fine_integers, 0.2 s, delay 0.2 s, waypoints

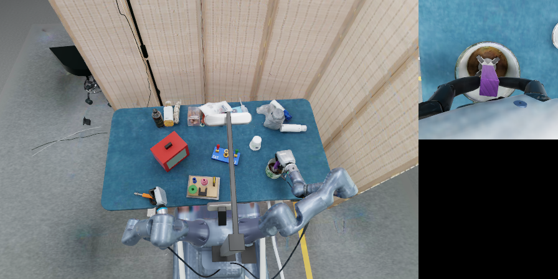R 359 -347 126, -1 19 -98, 100 9 1, 19, tips -1 95 115, -14 115 144, -20 78 90, -37 79 82, -54 81 72. L 236 398 11, 17 70 -69, 97 -23 1, 19, tips -1 96 119, 18 113 147, 19 79 82, 36 83 73, 54 83 67. Camera -119 46 1397, 46 -1 -89, -4 -100 -2
35865,-34703,12566,-20226,-22128,-2125,1904,-130,9535,11465,-1440,11483,14394,-1952,7789,9035,-3741,7940,8242,-5447,8117,7220,23642,39767,1111,-19720,-15681,-8442,1868,-99,9622,11883,1838,11304,14732,1877,7897,8226,3583,8313,7331,5432,8334,6710

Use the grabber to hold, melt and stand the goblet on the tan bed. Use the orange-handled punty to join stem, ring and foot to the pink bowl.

35855,-34730,12466,-20329,-21953,-2016,0,-131,9535,11469,-1441,11481,14394,-1952,7789,9035,-3742,7940,8243,-5447,8117,7220,23673,39566,1056,-19703,-15651,-8372,0,-99,9622,11883,1838,11304,14732,1877,7897,8225,3583,8313,7332,5434,8333,6715
